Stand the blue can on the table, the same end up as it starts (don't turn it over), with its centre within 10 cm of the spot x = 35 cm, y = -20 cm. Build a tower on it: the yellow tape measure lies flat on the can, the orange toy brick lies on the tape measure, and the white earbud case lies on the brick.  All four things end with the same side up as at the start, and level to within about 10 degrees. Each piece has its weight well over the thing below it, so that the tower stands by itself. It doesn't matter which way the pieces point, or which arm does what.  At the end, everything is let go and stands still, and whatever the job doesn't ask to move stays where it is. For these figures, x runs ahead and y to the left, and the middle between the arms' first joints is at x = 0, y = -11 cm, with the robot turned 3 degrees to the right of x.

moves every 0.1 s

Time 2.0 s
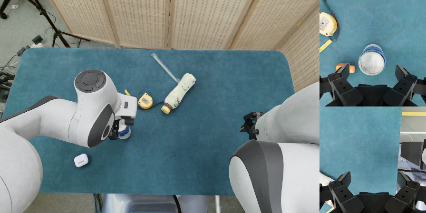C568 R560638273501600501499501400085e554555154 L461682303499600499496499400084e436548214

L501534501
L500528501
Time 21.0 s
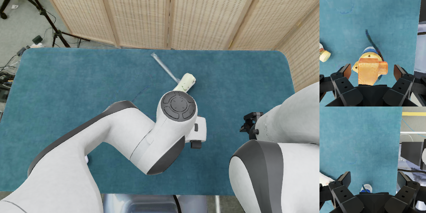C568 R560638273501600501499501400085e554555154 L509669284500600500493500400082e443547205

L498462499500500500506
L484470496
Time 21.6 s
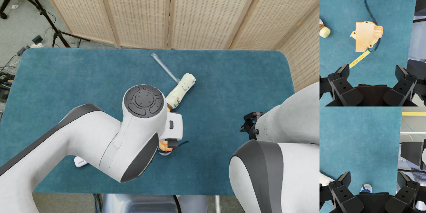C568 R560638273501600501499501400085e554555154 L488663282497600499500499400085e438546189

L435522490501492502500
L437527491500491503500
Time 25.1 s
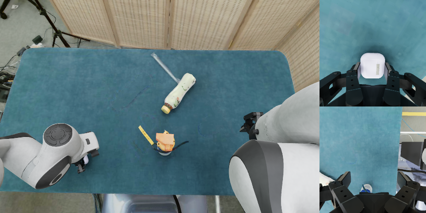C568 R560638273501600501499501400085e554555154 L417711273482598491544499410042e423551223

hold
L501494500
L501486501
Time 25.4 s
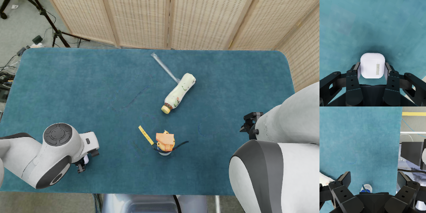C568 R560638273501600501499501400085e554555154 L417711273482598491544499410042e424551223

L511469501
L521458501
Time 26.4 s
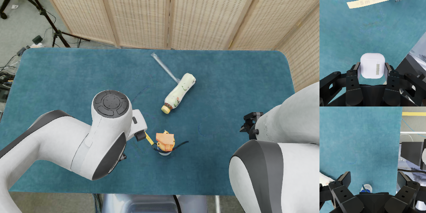C568 R560638273501600501499501400085e554555154 L465669280482598492543500410042e440546189

L560469508
L561471508
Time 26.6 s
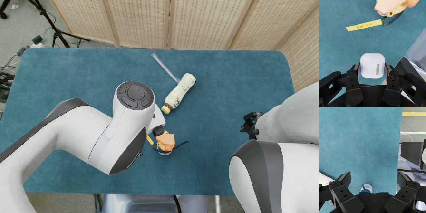C568 R560638273501600501499501400085e554555154 L474664281482598492543500410042e440546190

L559475508
L556477508
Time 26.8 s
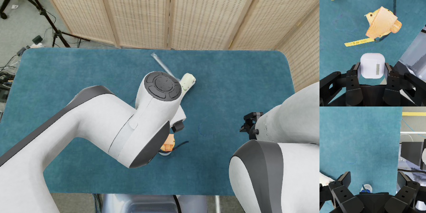C568 R560638273501600501499501400085e554555154 L487659282483598491543500410042e442546194

L546486508
L539491507
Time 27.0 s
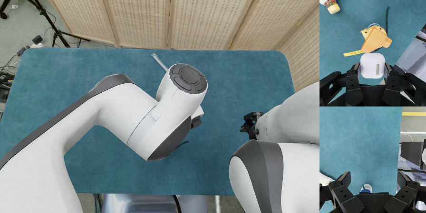C568 R560638273501600501499501400085e554555154 L499655284483598491543499410042e443547201

L523501505
L513505503
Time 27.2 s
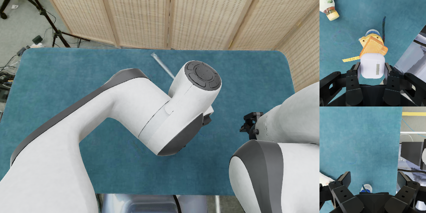C568 R560638273501600501499501400085e554555154 L504656285482598490543499410042e444547205

L503505501
hold
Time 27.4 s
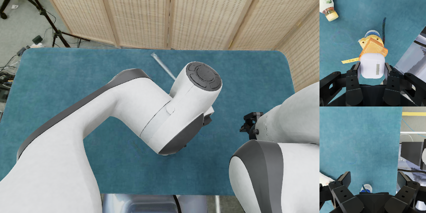C568 R560638273501600501499501400085e554555154 L505657285482598490544499410042e444548206

hold
hold
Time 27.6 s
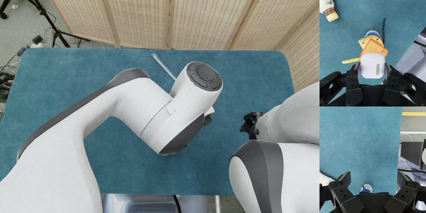C568 R560638273501600501499501400085e554555154 L505656285482598490543499410042e444548206

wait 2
L500505500
L501511501
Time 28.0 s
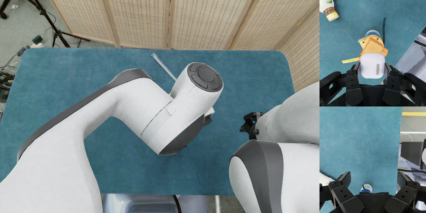C568 R560638273501600501499501400085e554555154 L505657285482598491543499410042e444548207

L503519503
L504522504
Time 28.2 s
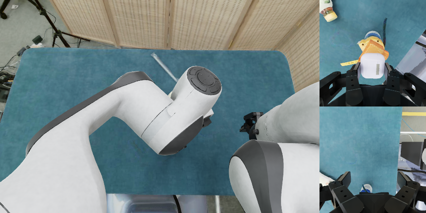C568 R560638273501600501499501400085e554555154 L505660285482598491543499410042e444548208

L503518503
L502513501
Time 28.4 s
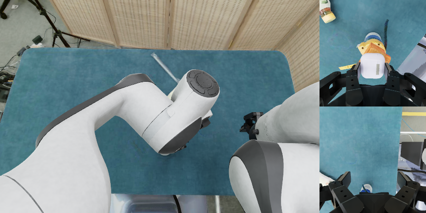C568 R560638273501600501499501400085e554555154 L505665286482598490544499410042e445549212

L501508500
L501507500
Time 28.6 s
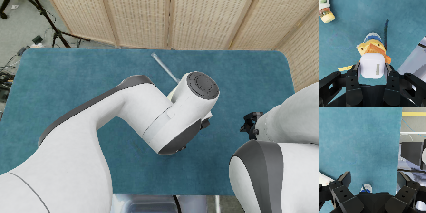C568 R560638273501600501499501400085e554555154 L505666286482598491544499410042e445549212

L501504501
L501502501
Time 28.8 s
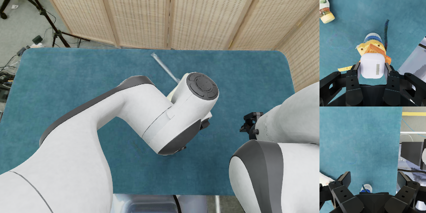C568 R560638273501600501499501400085e554555154 L506666286482598491544499410042e445549213

hold
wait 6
L500501500500500500540
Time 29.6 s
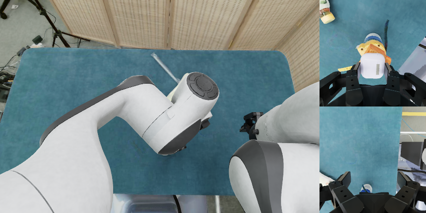C568 R560638273501600501499501400085e554555154 L506666286482598491543500410042e445549213

L500501500500500500540
L500494500500500500540
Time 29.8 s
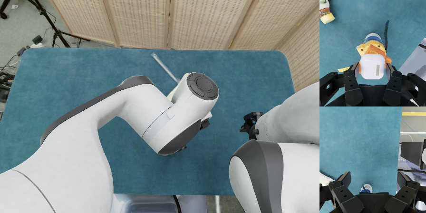C568 R560638273501600501499501400085e554555154 L506667286482598491543499410054e445549213

L500486500500500500535
L493468501500500500526
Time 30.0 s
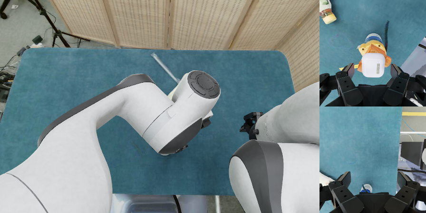C568 R560638273501600501499501400085e554555154 L506663286482598491544500410072e444549211

L486457501500500500517
L481457502500500499508
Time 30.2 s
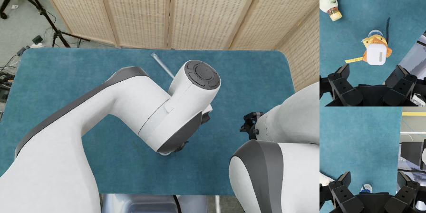C568 R560638273501600501499501400085e554555154 L503656287482598492544501410084e444548206

L482465500
L486479500
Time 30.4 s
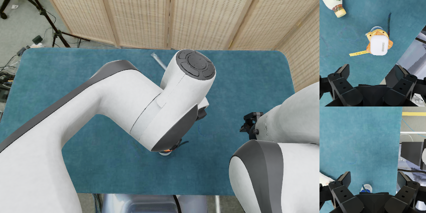C568 R560638273501600501499501400085e554555154 L499648288482598492544500410084e443547200

L490485500
L496493499
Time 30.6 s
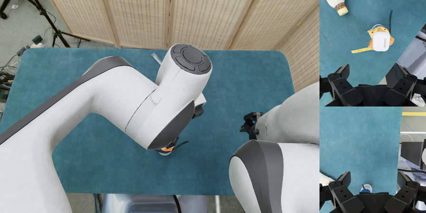C568 R560638273501600501499501400085e554555154 L497646288482598492544500410084e442547199

L499497498
L500499499
